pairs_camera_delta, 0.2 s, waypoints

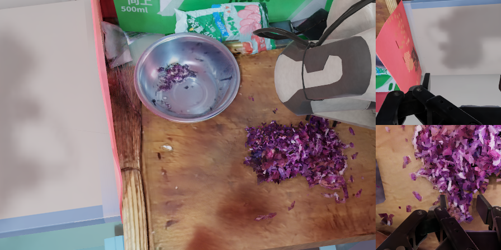R 241 -15 1079, 0 49 87, -96 -24 13, 44. L -302 46 616, -2 1 100, -100 8 -2, 87. Camera 969, 0 -47 -88

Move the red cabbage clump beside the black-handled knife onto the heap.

R: position x=+0 y=+2 z=+11 rotation rx=+0.8 ry=+0.7 rz=+0.8 grip=-1 | L: grip=+1
